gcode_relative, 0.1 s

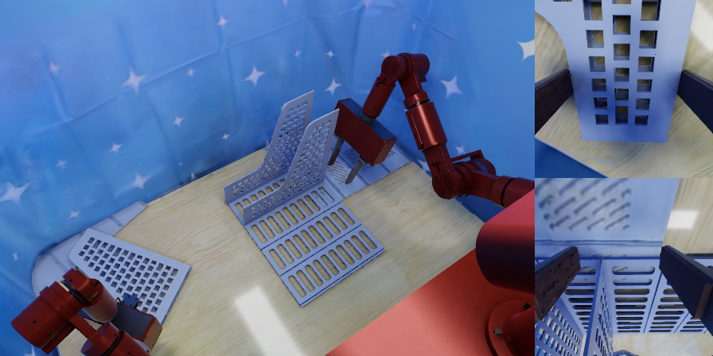R 474 -269 61, 0 28 -96, -100 -2 -1, 65. L 380 349 27, 6 3 -100, -78 -62 -6, 86. Camera 43 229 852, 51 -32 -79, -53 -85 0

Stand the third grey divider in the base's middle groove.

T1 G91 G1 X-9.1 Y0.3 Z2.4 A1.4 B0.2 C-1.1 S65.5
T2 G91 G1 X1.1 Y-6.7 Z11.8 A1.5 B-2.9 C-1.7 S65.6
